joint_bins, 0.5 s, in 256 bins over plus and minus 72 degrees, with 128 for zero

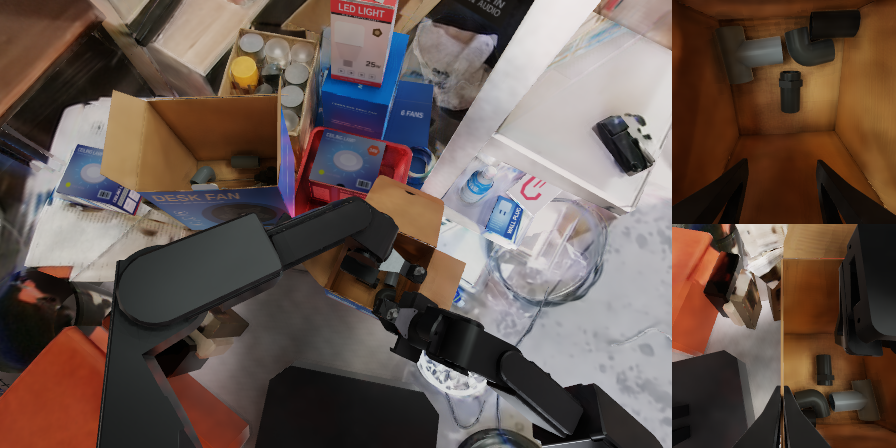R joints -45 27 57 -107 -57 13 64, 387 18 306, 18 66 -73, 97 -26 1, 2. L joints 87 -16 -107 66 72 -54 -61, 485 55 266, -3 1 -100, -95 31 3, 48. Camera 349 86 976, 27 5 -96, 17 -99 0

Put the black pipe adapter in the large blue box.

128 128 128 128 128 128 128 0 110 129 136 123 89 124 151 124
